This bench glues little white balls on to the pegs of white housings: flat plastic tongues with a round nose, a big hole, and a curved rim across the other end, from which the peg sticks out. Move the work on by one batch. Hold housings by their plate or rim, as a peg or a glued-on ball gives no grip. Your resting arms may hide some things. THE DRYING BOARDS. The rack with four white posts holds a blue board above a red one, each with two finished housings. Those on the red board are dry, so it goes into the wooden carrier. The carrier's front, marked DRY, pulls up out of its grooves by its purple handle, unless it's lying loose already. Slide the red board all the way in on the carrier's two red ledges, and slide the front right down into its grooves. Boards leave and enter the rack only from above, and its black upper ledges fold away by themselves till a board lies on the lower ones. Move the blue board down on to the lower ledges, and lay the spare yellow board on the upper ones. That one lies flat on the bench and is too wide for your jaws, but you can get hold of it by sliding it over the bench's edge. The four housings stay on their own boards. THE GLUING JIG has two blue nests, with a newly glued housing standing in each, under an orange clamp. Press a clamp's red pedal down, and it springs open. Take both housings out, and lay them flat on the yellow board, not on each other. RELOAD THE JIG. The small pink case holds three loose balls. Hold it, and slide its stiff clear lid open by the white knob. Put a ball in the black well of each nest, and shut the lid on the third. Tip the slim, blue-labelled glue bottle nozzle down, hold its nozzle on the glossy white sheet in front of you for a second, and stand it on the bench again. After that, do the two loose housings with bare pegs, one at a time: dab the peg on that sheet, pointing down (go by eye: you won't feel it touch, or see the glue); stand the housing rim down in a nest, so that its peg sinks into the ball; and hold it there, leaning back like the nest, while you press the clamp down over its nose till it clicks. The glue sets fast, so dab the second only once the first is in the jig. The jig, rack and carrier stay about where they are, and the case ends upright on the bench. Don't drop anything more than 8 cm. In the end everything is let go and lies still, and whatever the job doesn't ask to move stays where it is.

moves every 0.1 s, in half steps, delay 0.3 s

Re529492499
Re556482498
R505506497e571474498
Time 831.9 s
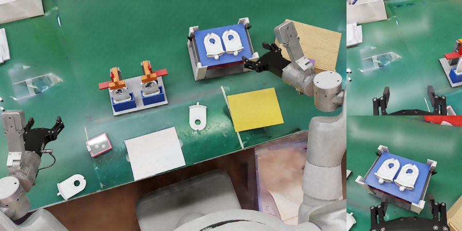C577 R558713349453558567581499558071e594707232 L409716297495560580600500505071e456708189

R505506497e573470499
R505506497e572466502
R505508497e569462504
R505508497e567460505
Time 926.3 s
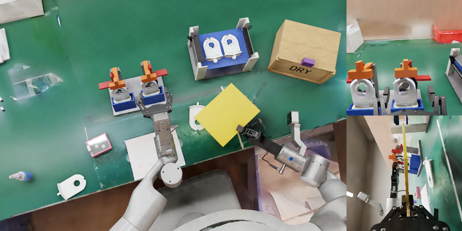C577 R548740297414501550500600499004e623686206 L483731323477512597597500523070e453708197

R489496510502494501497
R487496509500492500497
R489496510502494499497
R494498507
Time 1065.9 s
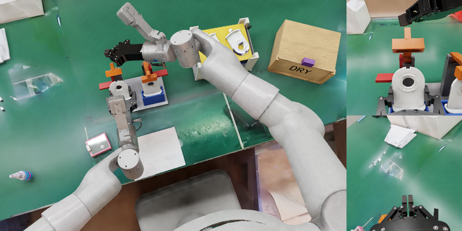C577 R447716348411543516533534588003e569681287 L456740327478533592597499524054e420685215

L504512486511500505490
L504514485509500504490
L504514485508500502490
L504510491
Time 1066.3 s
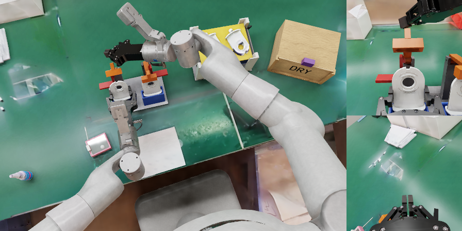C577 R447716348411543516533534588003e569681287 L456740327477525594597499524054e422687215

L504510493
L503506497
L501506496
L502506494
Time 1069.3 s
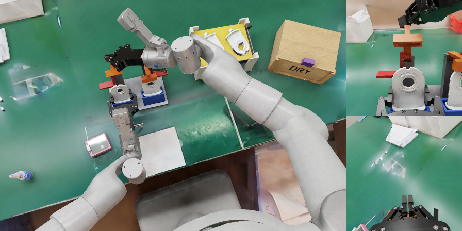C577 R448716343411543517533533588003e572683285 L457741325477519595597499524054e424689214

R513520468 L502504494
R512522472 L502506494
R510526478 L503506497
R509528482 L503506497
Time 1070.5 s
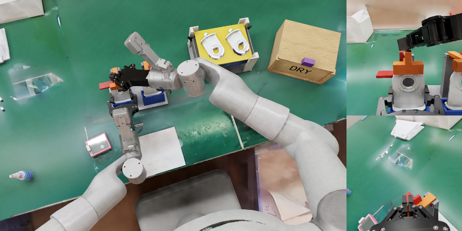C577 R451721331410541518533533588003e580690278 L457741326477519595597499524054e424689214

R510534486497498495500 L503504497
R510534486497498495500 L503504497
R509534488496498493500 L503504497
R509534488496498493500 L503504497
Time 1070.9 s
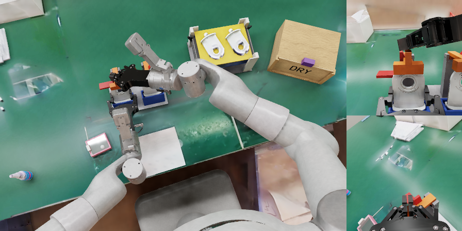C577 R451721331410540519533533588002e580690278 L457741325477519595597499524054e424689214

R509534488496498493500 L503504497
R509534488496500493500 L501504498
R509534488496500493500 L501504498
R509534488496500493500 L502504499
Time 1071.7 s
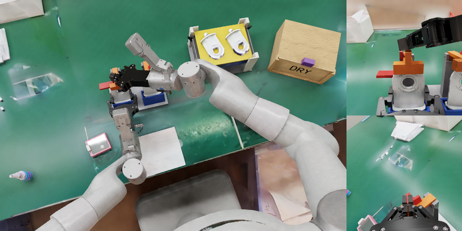C577 R451721331410539519533533588002e580690278 L457741325477519595597499524054e424689214

R515448512499500498540 L502500501500500500516
R508444517501500502538 L498492506502500499505
R533462509501502502527 L497492505
R558474499502502501514 L497492505
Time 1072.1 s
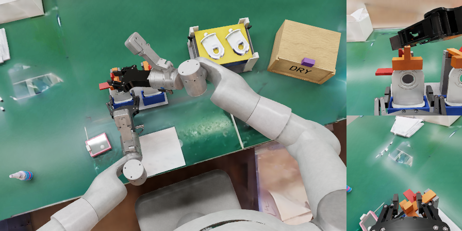C577 R453719331411543517533534588038e581690278 L457742325477520595597500524068e424689214

R577482498 L495492505
R557490496500500500500 L497492505
R557492496499502502500 L502488486
R564488492 L506484469
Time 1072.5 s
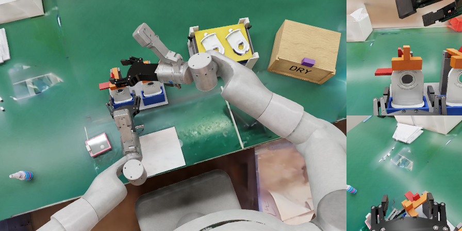C577 R458711331411541518533534588070e586688279 L457742325477520595597499523070e424689214

R578486494502502501500 L509488457
R557492494 L506490470
R527500499 L494476467
R506502500 L484460459
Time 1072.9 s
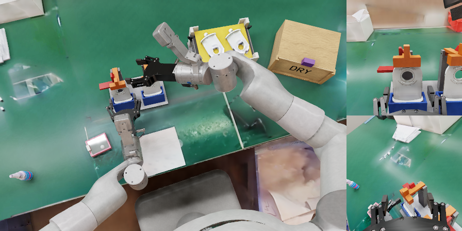C577 R471707330410540518533533588070e598687276 L458740320477520595597499524070e422688211

L482462460
L483466471
L483466479
L482470483e485488469
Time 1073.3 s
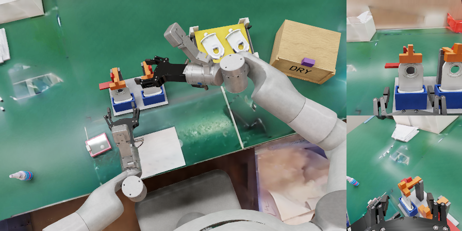C577 R476706330410540519533533588070e603686274 L457736312477520595597499523070e418686206

L485474488e489492470
L486478490
L489478495
L490480497
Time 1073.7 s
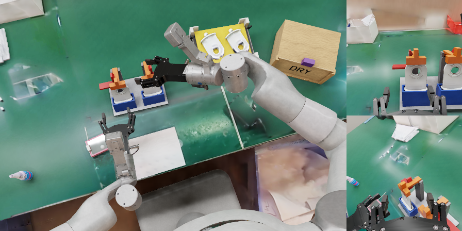C577 R476706330410540519533533588070e603686274 L455731307477520595597499523070e414683201

L490482499
L490482499
L490482499
L490482499e499500481
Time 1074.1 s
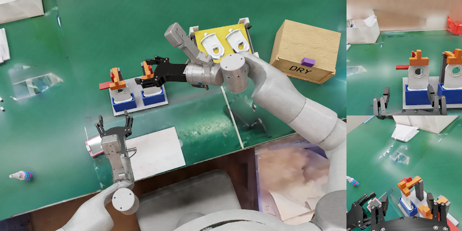C577 R476706330410540519533533588070e603686274 L454729305477520595597499523070e413681198

L491486502e503504482
L493492502
L497492505
L497490505
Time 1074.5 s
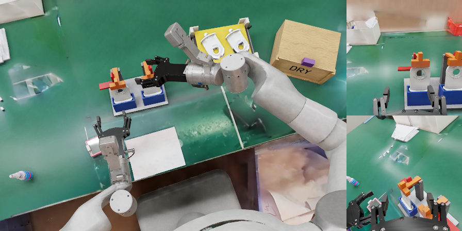C577 R476706330410540519533533588070e604686274 L452727304478520595597499523070e412680196

L497490505
L497490505
L497492505
L497492505
L497494503
L497494503
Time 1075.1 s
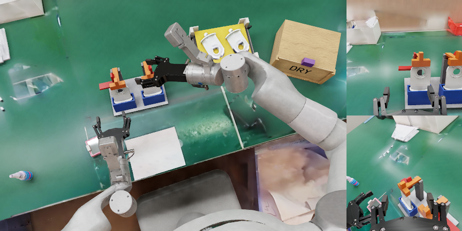C577 R476706330410540519533533588070e604686274 L452727304477520595597499523070e412681195

L497494503
L497494503
L497494503
L497496503
L499498502
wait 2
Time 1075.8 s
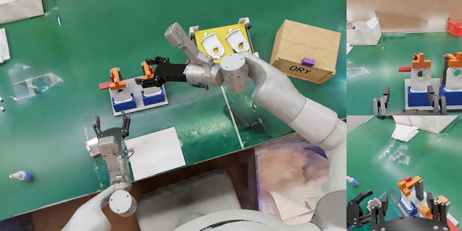C577 R476706330410540519533533588070e604686274 L452727304477520595597499523070e412681195

hold
hold
hold
hold
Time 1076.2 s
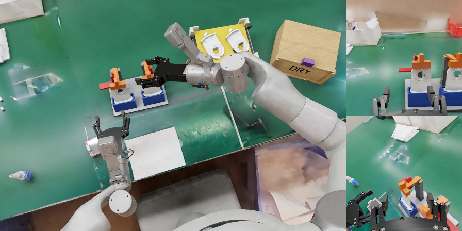C577 R476706330410540519533533588070e604686274 L452726304477520595597499523070e412681195

hold
hold
hold
hold
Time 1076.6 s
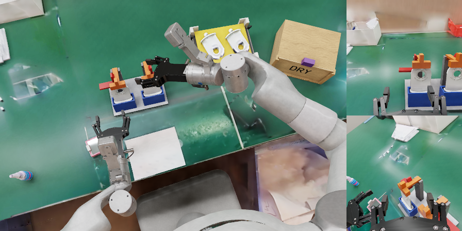C577 R476706330410540519533533588070e604686274 L452726304477519595597499524070e412681195

hold
hold
hold
hold
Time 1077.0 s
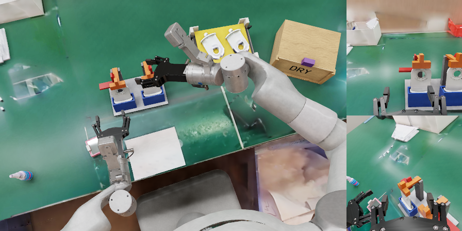C577 R476706330410540519533533588070e604686274 L452726304477519595597499524070e412681195

done
